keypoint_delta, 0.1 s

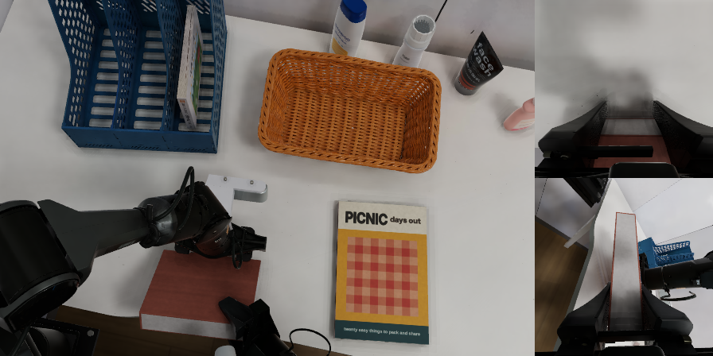R -58 837 56, -63 45 63, 4 -80 60, 34. L -82 917 174, 1 100 -2, 99 -1 -12, 70. Camera 937, 0 95 31, 100 0 0

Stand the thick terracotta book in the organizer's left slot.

R500498502500470522498524481 L499502499500501497491499499
